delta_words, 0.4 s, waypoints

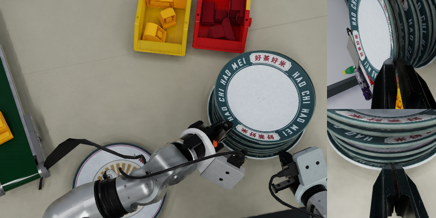R 235 864 234, -33 47 82, 93 0 37, 0. L 114 769 261, 64 55 53, -43 83 -35, 5. Camera 914, 0 93 36, 100 0 0

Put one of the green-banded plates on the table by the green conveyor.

R left 2 down 3 near 1 tipnear 1 tipleft 1 open 1 L left 4 up 1 near 5 ccw 1 open 11
